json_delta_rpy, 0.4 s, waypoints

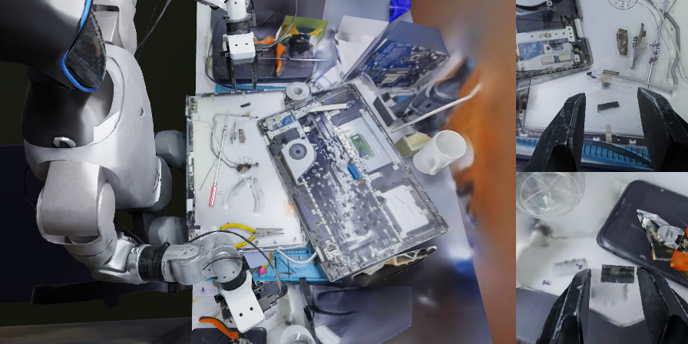R 209 -306 10, 30 -66 -69, -91 -42 1, 32. L 212 171 81, 6 -69 -72, -100 -9 1, 34. Camera 222 -244 712, 2 32 -95, 100 -5 0

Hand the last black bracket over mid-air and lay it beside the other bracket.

{"right": {"position": {"x": -0.4, "y": 1.8, "z": -1.8}, "rotation": {"roll": 0.4, "pitch": 0.7, "yaw": 0.5}, "grip": 0.35}, "left": {"position": {"x": 0.1, "y": 0.2, "z": 0.0}, "rotation": {"roll": 0.0, "pitch": 0.0, "yaw": -0.1}}}
